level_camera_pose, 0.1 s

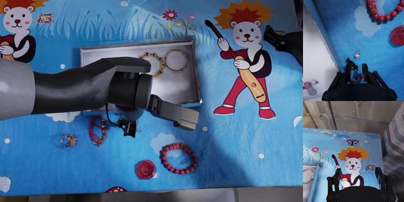R 287 692 369, -10 56 82, 99 -3 15, 72. L -41 850 198, 0 100 0, -20 0 -98, 23. Camera 906, 0 96 29, 100 0 0
R572673342490556582599497515072 L490712299500600500480500402023

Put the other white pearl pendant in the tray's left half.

L490713298500600500480500402023
